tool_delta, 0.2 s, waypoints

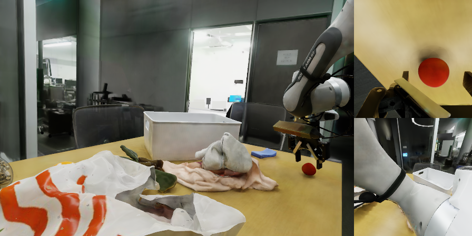R 498 249 803, 24 97 11, -44 1 90, 73. Camera 292, 1 14 99, 100 -7 0

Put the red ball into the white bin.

R501499516499502501500
